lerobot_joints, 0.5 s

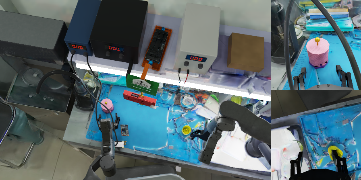R joints 94 71 -121 -116 -9 -18 62, 265 -256 148, -14 13 -98, 45 89 5, 68. L joints 6 31 46 -104 -33 2 45, 426 147 88, 93 -1 -38, -1 -100 0, 71. Camera 127 42 1163, 37 -3 -93, -8 -100 0
{"right_j1.pos": 93.7, "right_j2.pos": 70.7, "right_j3.pos": -121.0, "right_j4.pos": -115.7, "right_j5.pos": -9.5, "right_j6.pos": -18.3, "right_j7.pos": 62.4, "right_grip.pos": 94, "left_j1.pos": 6.1, "left_j2.pos": 31.5, "left_j3.pos": 46.2, "left_j4.pos": -103.8, "left_j5.pos": -33.1, "left_j6.pos": 1.8, "left_j7.pos": 44.8, "left_grip.pos": 98}

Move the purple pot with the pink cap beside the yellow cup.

{"right_j1.pos": 93.7, "right_j2.pos": 70.7, "right_j3.pos": -121.0, "right_j4.pos": -115.7, "right_j5.pos": -9.5, "right_j6.pos": -18.3, "right_j7.pos": 62.4, "right_grip.pos": 95, "left_j1.pos": 3.3, "left_j2.pos": 29.2, "left_j3.pos": 45.6, "left_j4.pos": -99.4, "left_j5.pos": -33.8, "left_j6.pos": 1.7, "left_j7.pos": 43.4, "left_grip.pos": 100}
